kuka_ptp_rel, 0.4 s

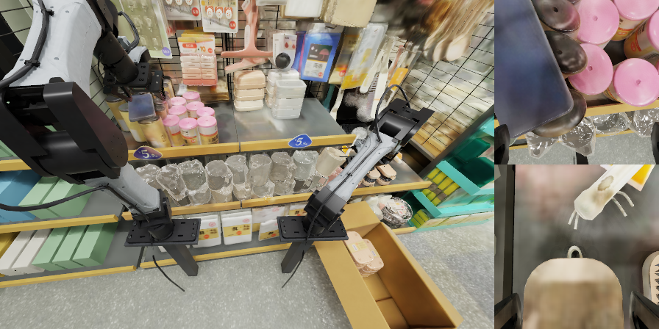R joints -53 140 84 -18 -29 -52, 348 -555 -178, 53 10 -84, 8 -99 -7, 73. L joints 12 76 97 -84 7 10, 271 267 220, 47 -2 -88, -1 -100 2, 96. Camera -246 -2 469, 69 -4 -72, -4 -100 2

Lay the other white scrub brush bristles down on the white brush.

R: PTP_REL {A1 -1.53, A2 -9.07, A3 -0.24, A4 -7.70, A5 -0.40, A6 -1.85}
R: GRIP(74.2)
L: GRIP(96.0)
